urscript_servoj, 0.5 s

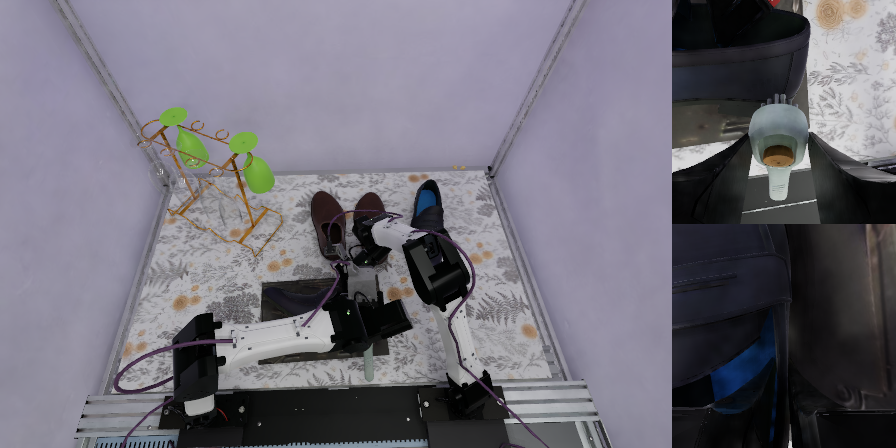R joints 26 133 92 -63 -58 -38, 259 -35 39, -49 70 -53, 58 -20 -79, 8. L joints -76 105 89 -53 -32 -70, 163 -80 143, 60 -16 -78, -5 -99 16, 43. Camera -123 -7 973, 56 -1 -83, -2 -100 0
servoj([0.4481, 2.3244, 1.6057, -1.1067, -1.0038, -0.6645]) # right
rq_move(232) # right
servoj([-1.3287, 1.8244, 1.5601, -0.9270, -0.5658, -1.2221]) # left
rq_move(135) # left

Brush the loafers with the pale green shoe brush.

servoj([0.4576, 2.3237, 1.6004, -1.1174, -0.9637, -0.6604]) # right
rq_move(255) # right
servoj([-1.3448, 1.8838, 1.6087, -0.9276, -0.6155, -1.2487]) # left
rq_move(255) # left
